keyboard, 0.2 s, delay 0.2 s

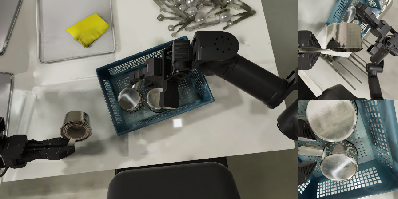R -109 820 236, -51 86 1, -86 -51 3, 45. L -306 717 7, 96 29 7, 23 -59 -77, 8. Camera 857, -9 97 20, 100 9 0

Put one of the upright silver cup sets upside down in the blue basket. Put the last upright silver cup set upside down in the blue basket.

R> d10 r26 L> d20 r4 w19 i7 j2 x8
